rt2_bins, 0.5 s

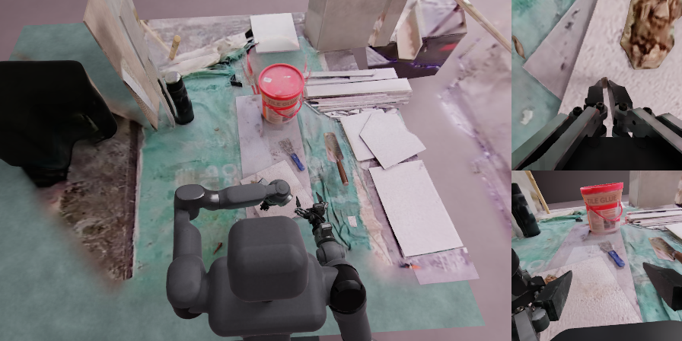R 419 -214 197, 95 14 -28, 15 -99 0, 88. L 438 -34 35, 17 17 -97, 72 -70 0, 8. Camera -103 18 1442, 47 -1 -88, -5 -100 -2

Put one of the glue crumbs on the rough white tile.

0 128 128 128 128 128 128 0 127 125 122 129 127 127 255
